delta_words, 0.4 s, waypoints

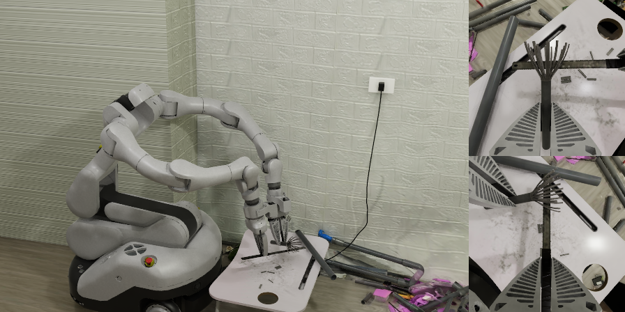R 119 1352 2220, 19 98 4, 46 -5 -88, 16. L 204 1386 2356, 13 96 -26, -89 -1 -46, 16. Camera 1462, 0 38 92, 100 0 0

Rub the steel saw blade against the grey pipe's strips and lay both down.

R up 1 tipaway 0 close 6 L right 35 down 5 away 15 tipaway 0 close 16
